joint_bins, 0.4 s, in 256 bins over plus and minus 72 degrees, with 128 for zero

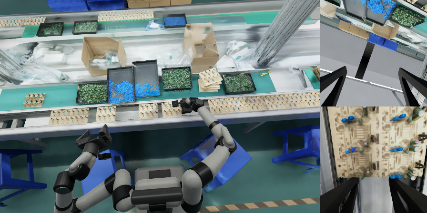R joints -56 46 -54 -83 1 20 -72, 521 -207 -19, 0 26 -97, 100 0 0, 52. L joints 33 75 126 -134 22 -47 -84, 279 256 376, 92 1 -39, -14 94 -32, 89. Camera 38 -25 1090, 43 -2 -90, -7 -100 -2

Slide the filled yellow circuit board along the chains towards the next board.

128 127 127 127 128 130 129 148 128 128 128 128 128 128 128 253
